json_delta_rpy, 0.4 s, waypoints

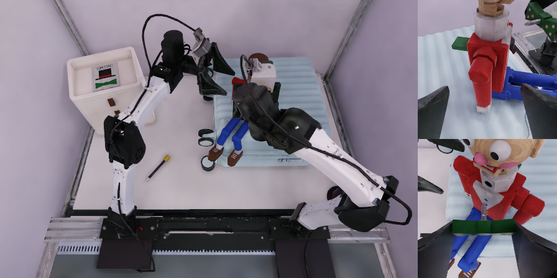R 276 -120 398, 94 1 -35, 1 -100 0, 65. L 392 -54 362, -31 -95 0, -95 31 -1, 85. Camera -198 -24 971, 52 4 -85, 1 -100 -4

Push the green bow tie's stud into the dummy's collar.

{"right": {"position": {"x": -1.0, "y": -2.3, "z": 4.3}, "rotation": {"roll": 0.3, "pitch": -0.6, "yaw": -0.4}, "grip": 0.30}, "left": {"position": {"x": -1.0, "y": -0.1, "z": -0.4}, "rotation": {"roll": 0.1, "pitch": 0.0, "yaw": 0.1}}}
